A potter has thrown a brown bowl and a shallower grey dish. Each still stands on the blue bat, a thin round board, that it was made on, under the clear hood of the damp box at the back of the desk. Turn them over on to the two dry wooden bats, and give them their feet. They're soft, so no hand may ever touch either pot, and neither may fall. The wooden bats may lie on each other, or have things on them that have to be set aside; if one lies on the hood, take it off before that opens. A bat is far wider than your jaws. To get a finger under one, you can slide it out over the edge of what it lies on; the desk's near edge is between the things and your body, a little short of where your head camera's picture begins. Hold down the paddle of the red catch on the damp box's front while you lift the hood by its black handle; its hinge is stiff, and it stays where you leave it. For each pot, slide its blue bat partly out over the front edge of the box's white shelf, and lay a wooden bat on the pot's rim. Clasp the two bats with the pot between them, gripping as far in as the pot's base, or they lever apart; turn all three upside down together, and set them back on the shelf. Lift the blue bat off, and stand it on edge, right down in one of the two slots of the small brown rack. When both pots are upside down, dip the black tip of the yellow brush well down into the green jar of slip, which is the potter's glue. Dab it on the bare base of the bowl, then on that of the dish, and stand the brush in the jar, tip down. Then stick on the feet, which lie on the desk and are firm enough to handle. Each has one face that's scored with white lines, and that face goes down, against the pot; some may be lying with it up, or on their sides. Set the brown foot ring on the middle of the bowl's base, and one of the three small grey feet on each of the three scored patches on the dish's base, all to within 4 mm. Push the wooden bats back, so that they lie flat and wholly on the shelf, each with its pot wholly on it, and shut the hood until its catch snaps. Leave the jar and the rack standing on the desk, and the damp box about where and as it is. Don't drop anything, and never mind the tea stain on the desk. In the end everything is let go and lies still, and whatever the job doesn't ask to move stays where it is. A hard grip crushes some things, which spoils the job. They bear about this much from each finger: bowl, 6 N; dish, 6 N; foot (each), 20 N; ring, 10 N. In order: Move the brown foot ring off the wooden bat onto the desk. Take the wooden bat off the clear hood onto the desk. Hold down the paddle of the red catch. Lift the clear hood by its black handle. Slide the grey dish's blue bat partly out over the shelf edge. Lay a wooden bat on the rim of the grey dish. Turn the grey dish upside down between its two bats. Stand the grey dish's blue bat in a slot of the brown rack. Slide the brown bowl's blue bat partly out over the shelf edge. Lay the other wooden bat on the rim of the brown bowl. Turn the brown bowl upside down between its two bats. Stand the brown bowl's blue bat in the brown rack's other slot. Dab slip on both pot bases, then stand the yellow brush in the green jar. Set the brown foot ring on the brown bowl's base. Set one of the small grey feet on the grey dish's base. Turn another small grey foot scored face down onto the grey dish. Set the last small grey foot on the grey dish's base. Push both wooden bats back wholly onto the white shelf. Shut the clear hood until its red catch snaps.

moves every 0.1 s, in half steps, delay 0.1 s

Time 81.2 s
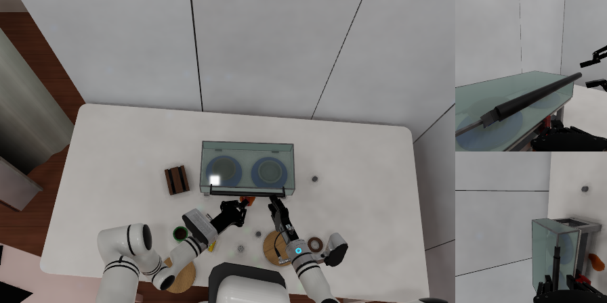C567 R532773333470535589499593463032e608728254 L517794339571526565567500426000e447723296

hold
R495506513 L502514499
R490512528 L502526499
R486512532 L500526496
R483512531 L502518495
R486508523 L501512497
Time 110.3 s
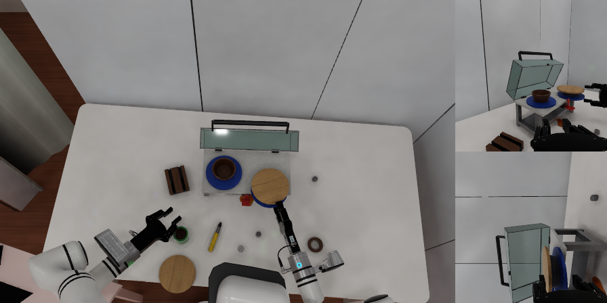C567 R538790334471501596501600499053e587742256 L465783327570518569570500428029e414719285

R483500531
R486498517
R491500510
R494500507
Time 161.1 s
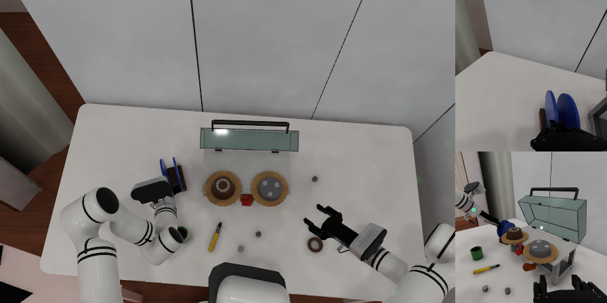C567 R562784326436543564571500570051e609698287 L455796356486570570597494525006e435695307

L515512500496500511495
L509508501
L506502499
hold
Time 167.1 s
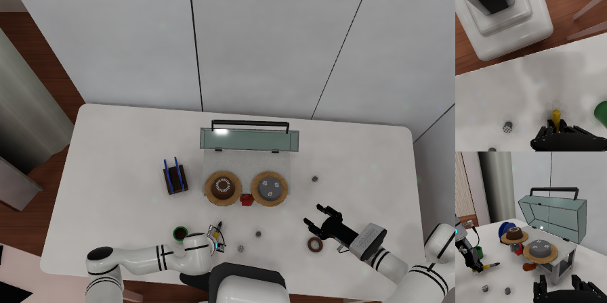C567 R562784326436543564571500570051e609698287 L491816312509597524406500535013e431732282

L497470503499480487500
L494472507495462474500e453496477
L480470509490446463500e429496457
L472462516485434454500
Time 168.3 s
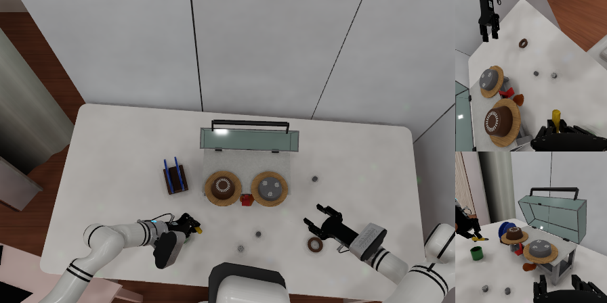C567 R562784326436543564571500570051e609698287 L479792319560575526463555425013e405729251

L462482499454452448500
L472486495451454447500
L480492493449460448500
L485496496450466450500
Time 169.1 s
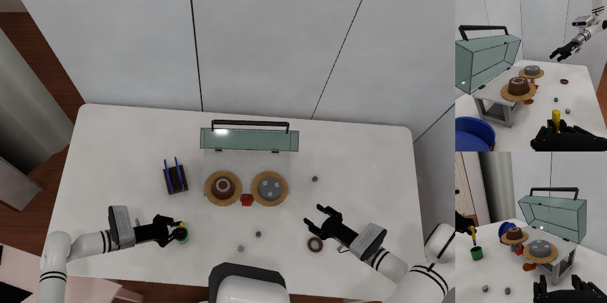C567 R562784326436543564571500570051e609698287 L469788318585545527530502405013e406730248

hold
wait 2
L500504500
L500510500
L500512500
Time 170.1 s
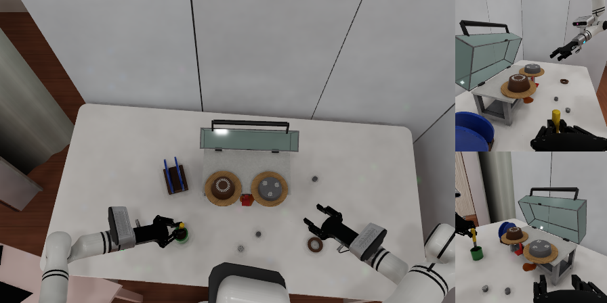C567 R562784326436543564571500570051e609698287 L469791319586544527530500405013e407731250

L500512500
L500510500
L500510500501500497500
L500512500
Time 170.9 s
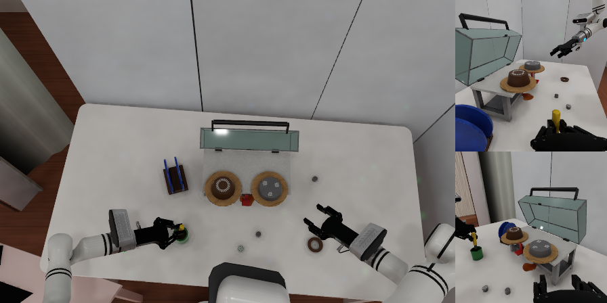C567 R562784326436543564571500570051e609698287 L469796318586542527530500405013e410733253

L500510500499500498500
L500512500
L500510500
L500508500499500498500
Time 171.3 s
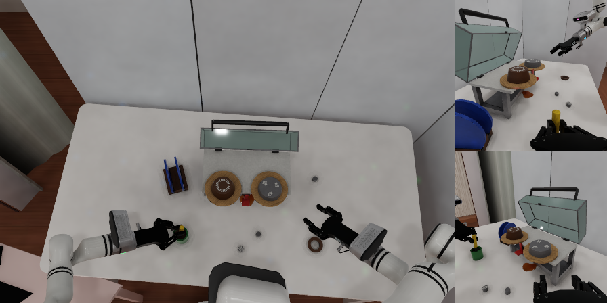C567 R562784326436543564571500570051e609698287 L468798318587542527530500405013e411733255

L500510500
L500510500
L500506500
L500506500
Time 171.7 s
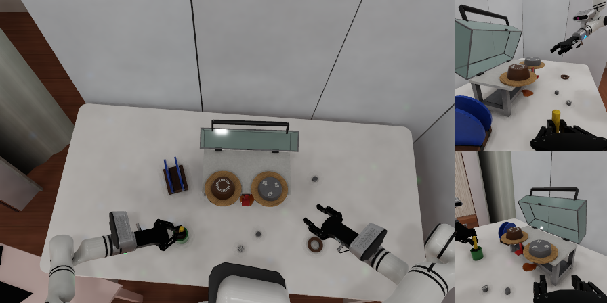C567 R562784326436543564571500570051e609698287 L468800318587542527530499405013e412734257

L500506500
L500506500
L500500500
hold
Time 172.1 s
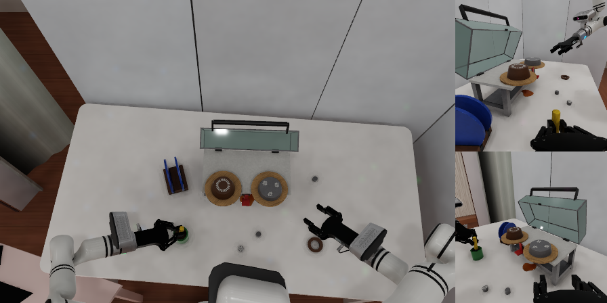C567 R562784326436543564571500570051e609698287 L468800318587541527530499405013e412734258

hold
L497504497
L497504497
L497502499
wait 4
L502476499
L504452500
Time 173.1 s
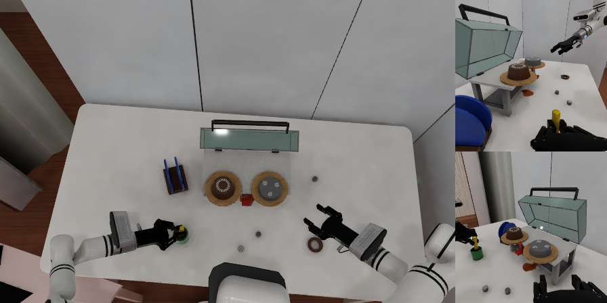C567 R562784326436543564571500570051e609698287 L469799319587541527530499405013e412734257

L504442498
L502444499
L510444509504500498500
L517442519504500494500
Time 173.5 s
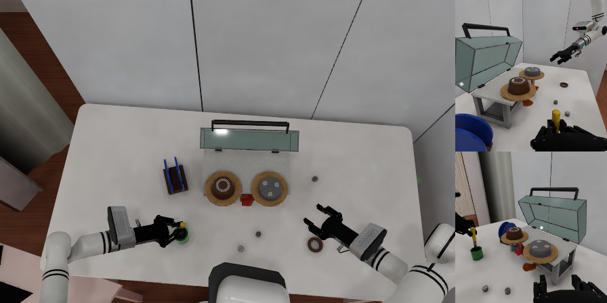C567 R562784326436543564571500570051e609698287 L470788319587541527530499405013e408732251

L533434536503500492500
L546426550504500494500
L555422561506502493500
L556428563506502493500e496486552
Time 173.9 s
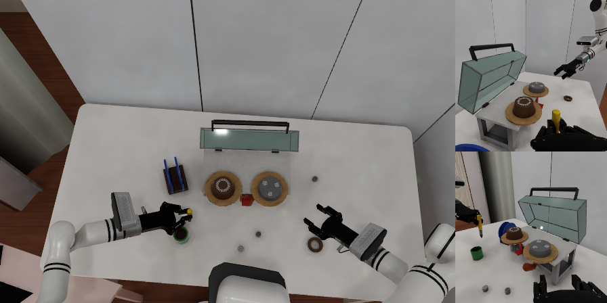C567 R562784326436543564571500570051e609698287 L476777325588537528531497405013e406730251

L562436567506502493500e503488558
L562440569506502493500
L569460568506502493500
L572480567505502491500
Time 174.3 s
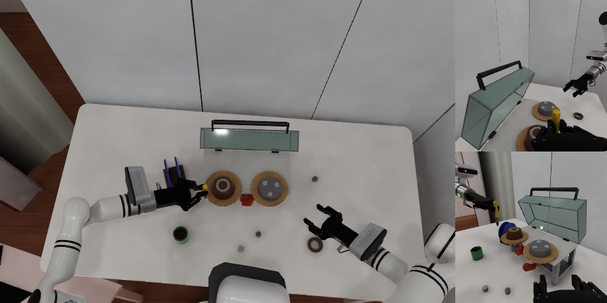C567 R562784326436543564571500570051e609698287 L489763340590532529531499405013e408729264

L558500549503502492500
L544508531502500495500
L523504514
L511498504
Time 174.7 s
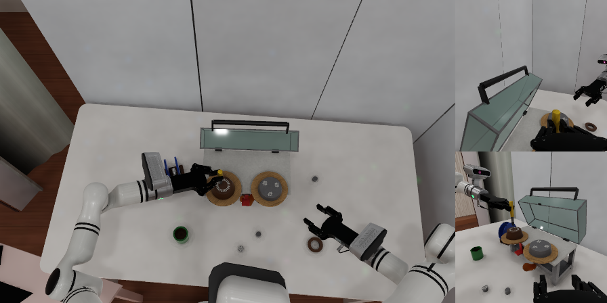C567 R562784326436543564571500570051e609698287 L498764349591528529531499405013e415730273

L504496500
L504496500
L504496500
L504498500
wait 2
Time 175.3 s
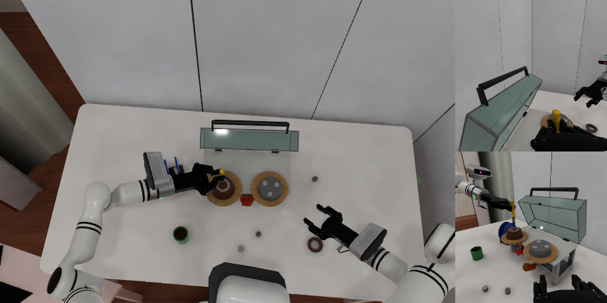C567 R562784326436543564571500570051e609698287 L499764349591528529531499405013e416730274

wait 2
L500504500
L500510500
L500508500
L502508499499502498500
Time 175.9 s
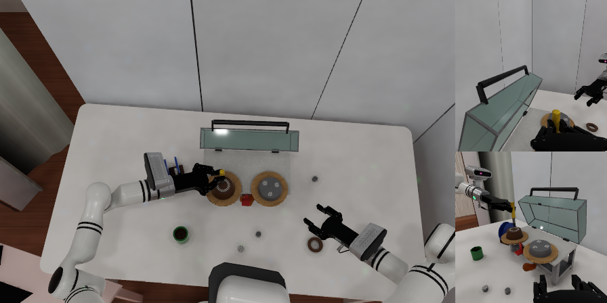C567 R562784326436543564571500570051e609698287 L499765349591528529531500405013e417730274

L502510499
L502506499
L502502499
L503502501
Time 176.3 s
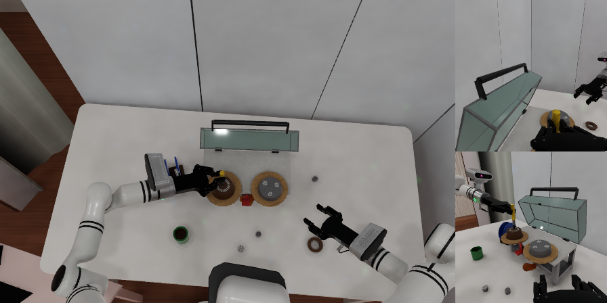C567 R562784326436543564571500570051e609698287 L499767349592528529530499405013e418731275

L502504499
L500506500
L500500500
hold
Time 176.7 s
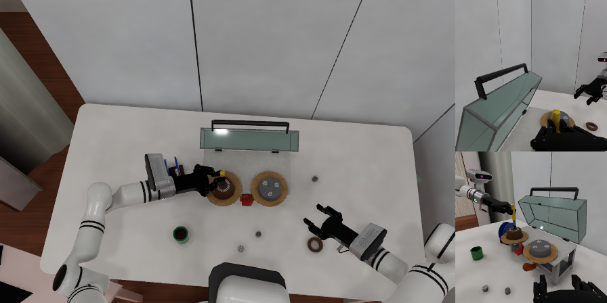C567 R562784326436543564571500570051e609698287 L499767349592527529530499405013e418731275

hold
hold
hold
L497490499
L497480499
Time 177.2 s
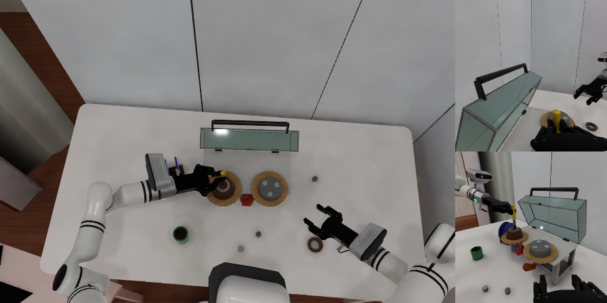C567 R562784326436543564571500570051e609698287 L499767349592527528530499405013e418731275

L496474500
L496474500
L524474500
L552476499
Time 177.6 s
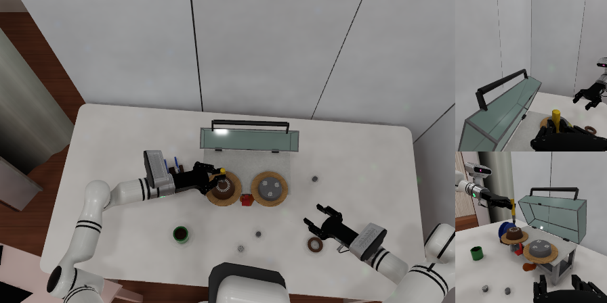C567 R562784326436543564571500570051e609698287 L499762349592527528530499405013e416730274

L589494494
L614512497
L621520493
L616518496
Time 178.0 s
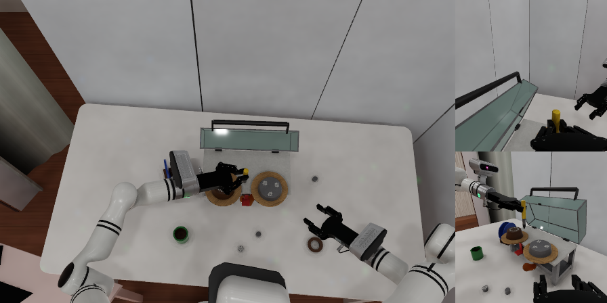C567 R562784326436543564571500570051e609698287 L515762349591529529530499405013e421732276

L589516494
L566510496
L532506499
L512500497e500496504
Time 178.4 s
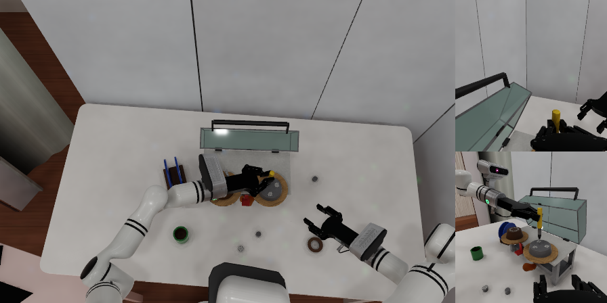C567 R562784326436543564571500570051e609698287 L533766348592528529530499405013e431735278

Le493496503
L498498505
hold
hold
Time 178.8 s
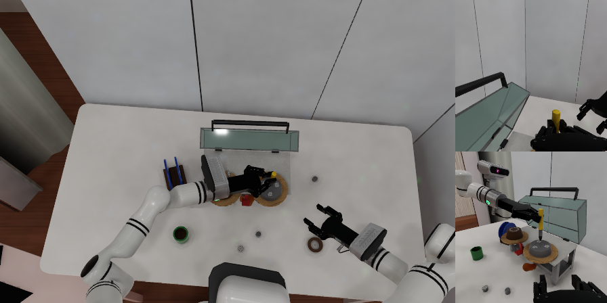C567 R562784326436543564571500570051e609698287 L534766348592528529530499405013e432735279

hold
hold
L502504499
L504510498
L502510499
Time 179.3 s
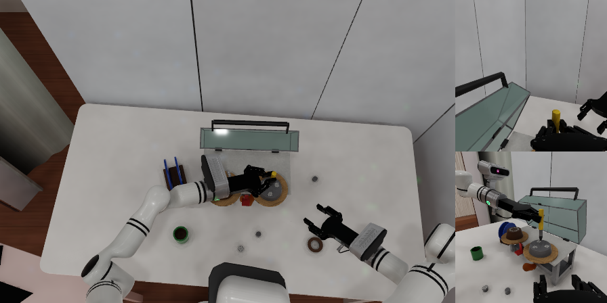C567 R562784326436543564571500570051e609698287 L534767348592528529530499405013e432735279

L502510499500498500500
L502510499
L502512499e495496504
L498510501e494494507
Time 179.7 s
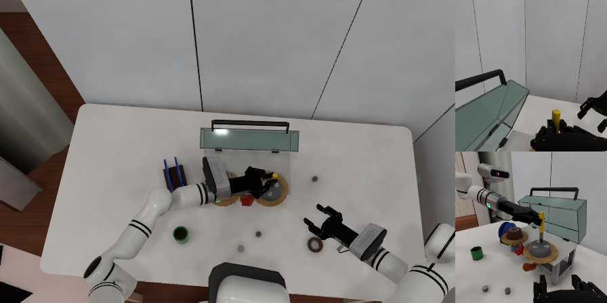C567 R562784326436543564571500570051e609698287 L536769347592528529530500405013e433735278

L493504509
L496506506
L500506500
L500500500
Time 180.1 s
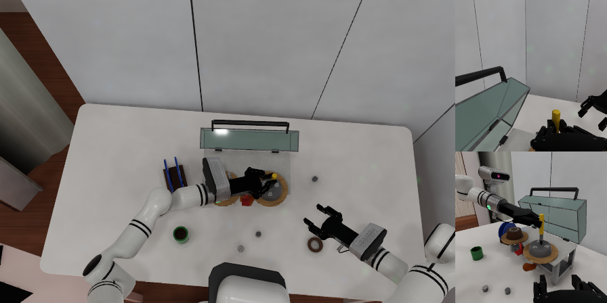C567 R562784326436543564571500570051e609698287 L535770348592527529531500405013e432735279

hold
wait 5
L500502500
L500504500
hold
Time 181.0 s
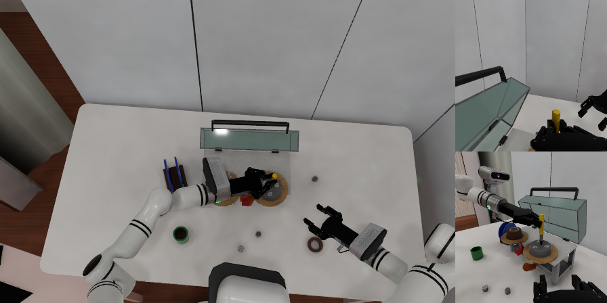C567 R562784326436543564571500570051e609698287 L535770348592527529531500405013e432735279

hold
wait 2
L498492501
L498480501
L496470502
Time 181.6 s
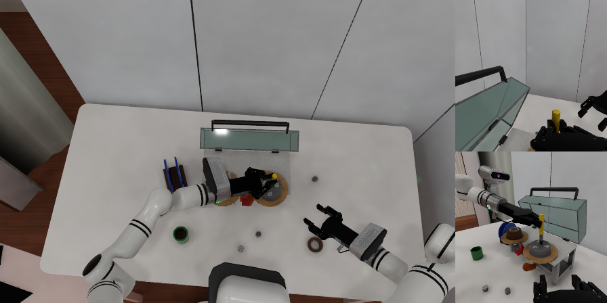C567 R562784326436543564571500570051e609698287 L535770348592528529531499405013e432735279

L495468504
L473470492502492499500
L452470479500484500500
L419492468500480500500
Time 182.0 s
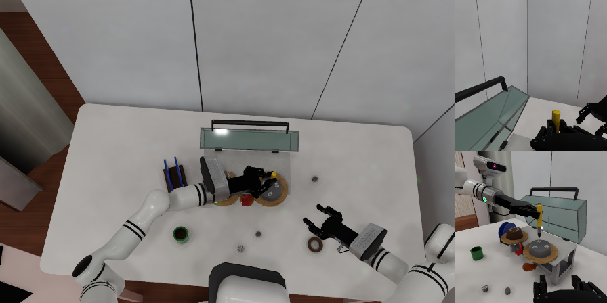C567 R562784326436543564571500570051e609698287 L534763347591527531532499405013e427733278

L396506462503480501500
L391526453498482501500e435498395
L393530453498484501500e453496392
L395536454496484500500
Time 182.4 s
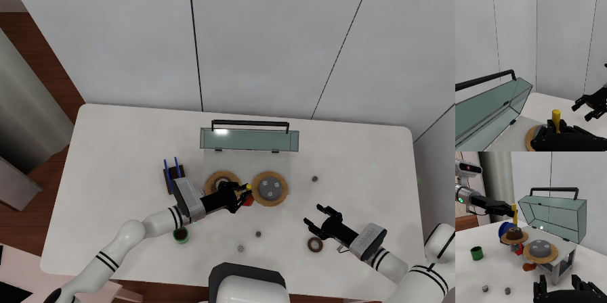C567 R562784326436543564571500570051e609698287 L514764337586527543545500411013e413734258

L399542452496484500500
L403546452495484498500
L407546455495484498500
L407550457497484497500
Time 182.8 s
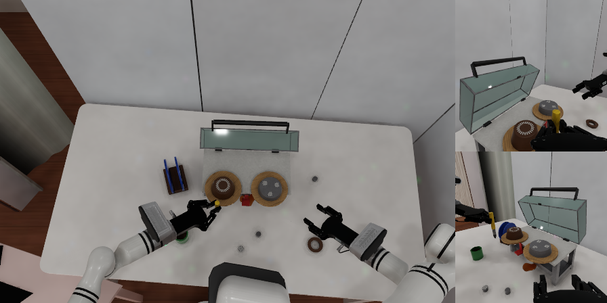C567 R562784326436543564571500570051e609698287 L493773329581528552554500416013e411734238

L408552459497486499500
L414550463497484497500
L419546468499484498500
L440534476499488498500
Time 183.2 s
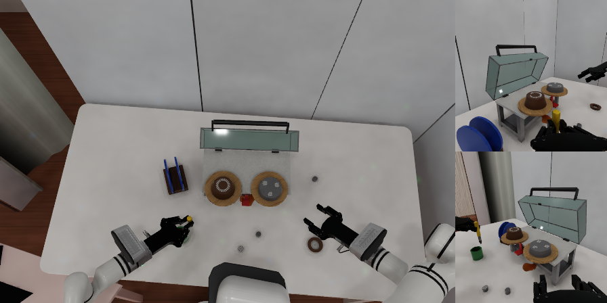C567 R562784326436543564571500570051e609698287 L476782322575529559561501421013e414733226

L459522485499492498500
L482506493
L495500498
L501496502
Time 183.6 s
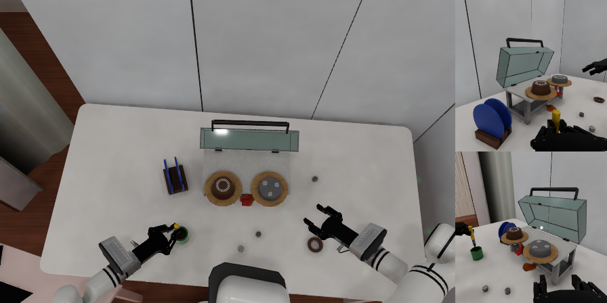C567 R562784326436543564571500570051e609698287 L466788318572529563566500425013e416733224

L501496502
L501494502
L501494502
hold
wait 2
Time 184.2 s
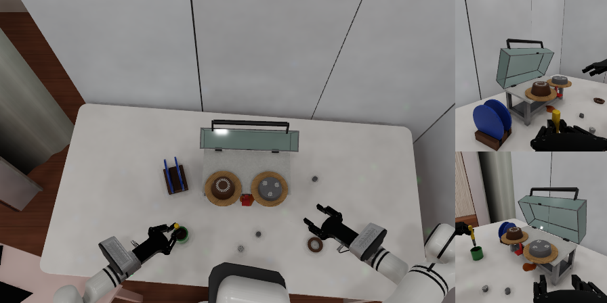C567 R562784326436543564571500570051e609698287 L466788318572529563566500425013e416734224

L500520500499500498500
L500542500501500497500
L505548502500500496500
L508544503499500494500
L508530503
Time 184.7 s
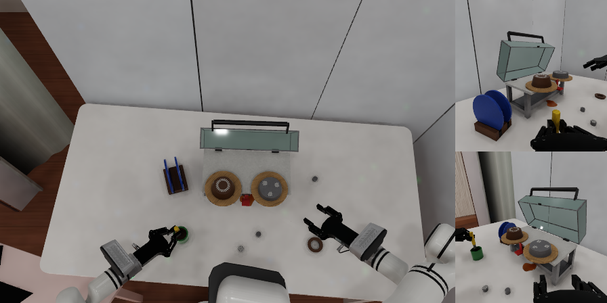C567 R562784326436543564571500570051e609698287 L465796318572528564567500425013e418737228

L508516503
L505504502
hold
L503498501502500499533
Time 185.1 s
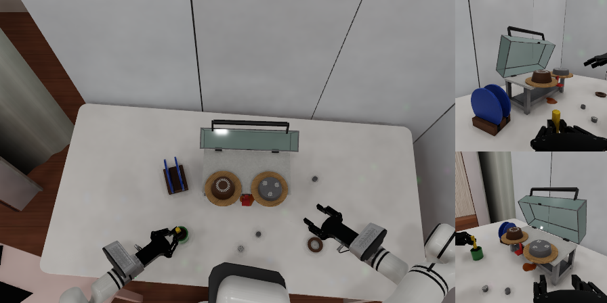C567 R562784326436543564571500570051e609698287 L466800318572527564567499426013e420739232

L501498502502500499533
L500500500500500500522
L500500500501500502505
hold
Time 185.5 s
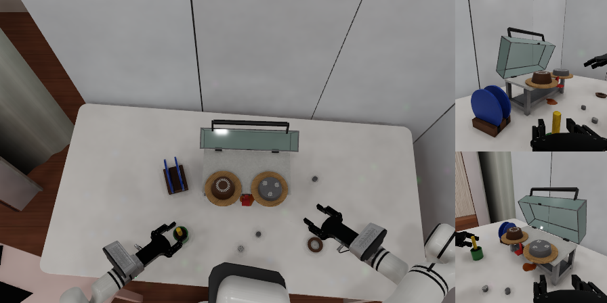C567 R562784326436543564571500570051e609698287 L466799318572526564567499426044e420739232

hold
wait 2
R506524484489510494500 L495488493
R515548470477522488500 L489474490
R523570457467536484513 L482470488
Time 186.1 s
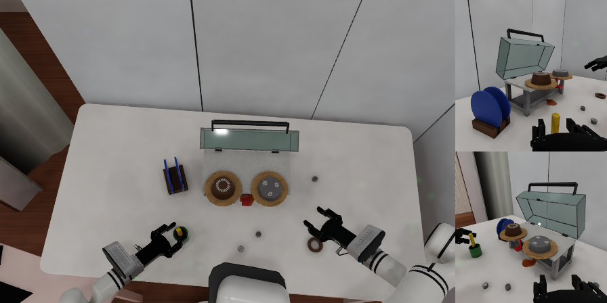C567 R562788324441548565575502566051e609698287 L466797318572526564567499426044e420738230

R529582451463544479513 L481472486
R526586443461546480508 L483472486
R523584442464546483500 L483470486
R514564452475534487500 L473470492495494504500
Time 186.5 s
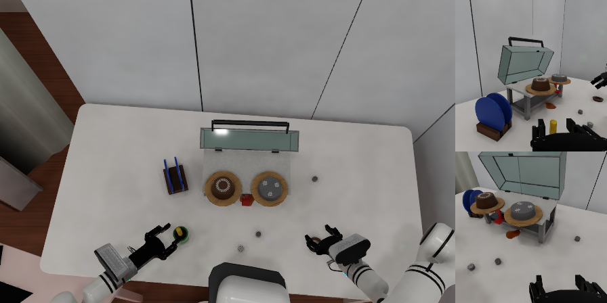C567 R569804315471571564592502539063e607700288 L463791315572526564567499426044e417734225

R508546462483524490500 L461470501492488508500
R504522483491512495500 L449468509491486510500
R499508492 L442466512492486512500
L452472510494488511500
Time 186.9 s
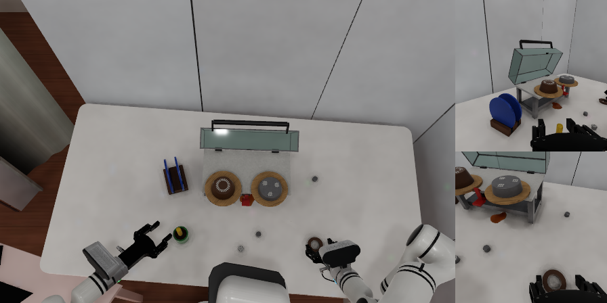C567 R570811309485579560597500526063e604706288 L455784316565533568573498432044e414728217

L467482503495492509500
L483492501
L494498501
hold
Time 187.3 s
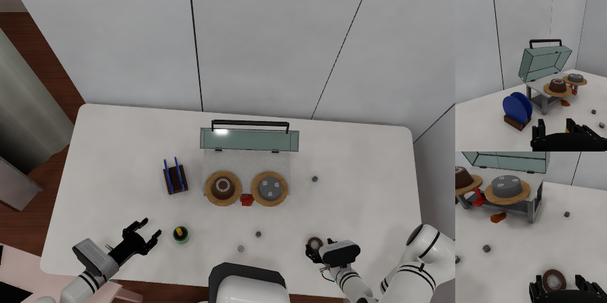C567 R571811309485579560597500525063e604706288 L449781317560538570576500435044e411724214

hold
R495520504
R494540511
R492534508
R494520501
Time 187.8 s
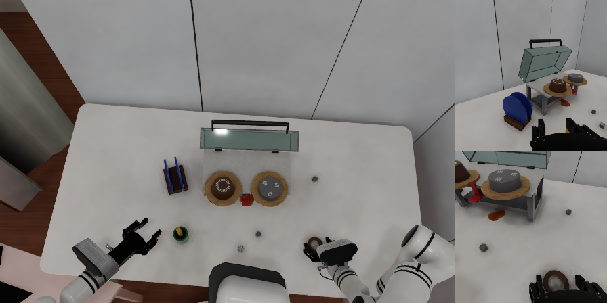C567 R570816311485579560597499526063e602709289 L449781317560538570576500435044e411724214

R496508500
hold
R500500500501500502494
R500500500501500502494
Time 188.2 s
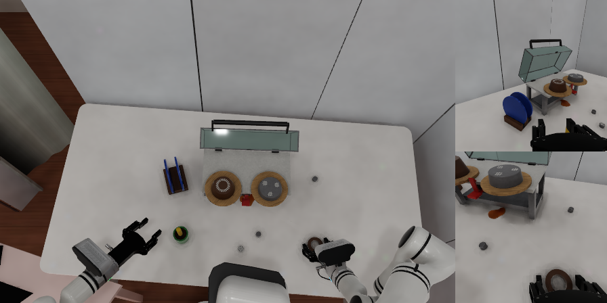C567 R569818311484579559597500526063e602710288 L449781317560538570576500435044e411724214

R502500499500500500487
R503498501500500500487
R503498501500500500491
hold
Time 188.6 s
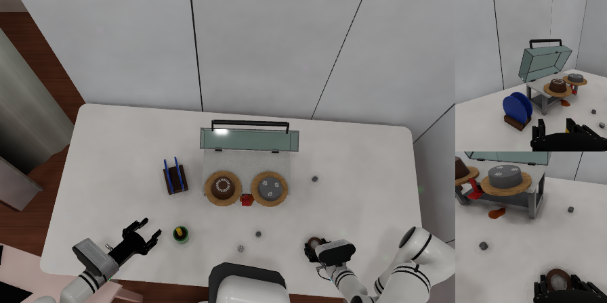C567 R569818311484579559597500526048e602710288 L449781317560538570576500435044e411724214

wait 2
R500488500
R500474500
R502468504
R502468506
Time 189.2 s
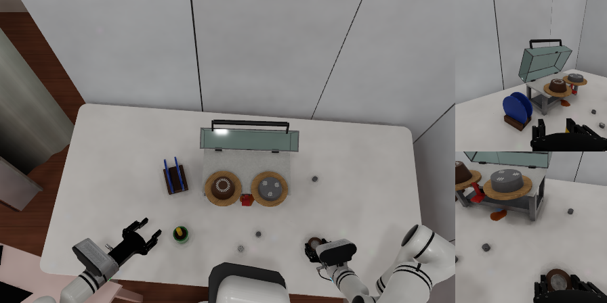C567 R569815310484579559597501526048e602708289 L449781317560538570576500435044e411724214

R487458510495488504500
R471448514489476509500
R447432534489472509500
R429424542491472508500
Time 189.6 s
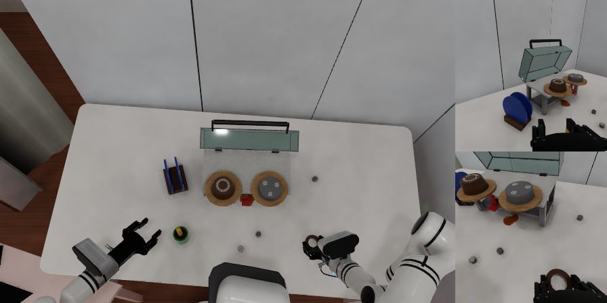C567 R564806311474582551593508536048e602694293 L449781317560538570576500435044e411724214

R415424545495476509500
R415430545498480505500
R412434542500484504500
R411436545502484504500
